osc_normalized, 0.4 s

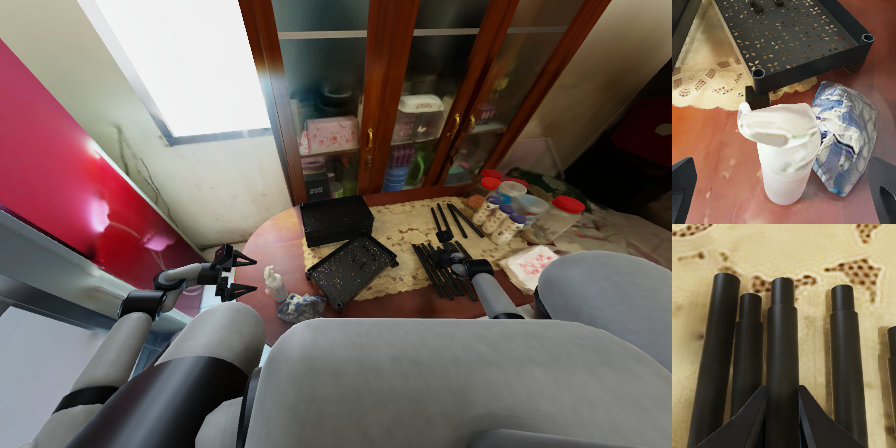R 529 -339 23, 68 15 -72, 20 -98 -2, 15. L 351 317 173, 26 -83 -50, -95 -30 0, 89. Base. Camera 65 60 691, 70 1 -72, 1 -100 0

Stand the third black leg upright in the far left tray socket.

[-0.008, 0.089, 0.437, -0.209, -0.072, 0.216, 1.00, 0.000, 0.000, 0.000, 0.000, 0.000, 0.000, -0.98, 0.000, 0.000, 0.000]
